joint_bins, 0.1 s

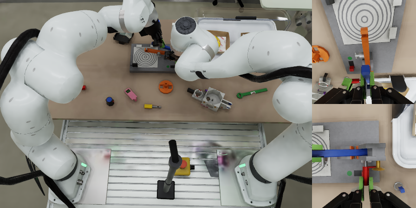R joints 35 3 5 -129 -17 144 55, 460 -64 81, 26 -1 -97, -1 -100 1, 12. L joints -37 12 7 -109 -26 131 -104, 522 13 120, -1 -34 -94, 100 0 -1, 12. Camera -208 25 1051, 42 1 -91, 2 -100 0

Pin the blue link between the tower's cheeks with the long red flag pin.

128 129 128 129 128 128 127 0 128 128 128 128 128 128 128 0
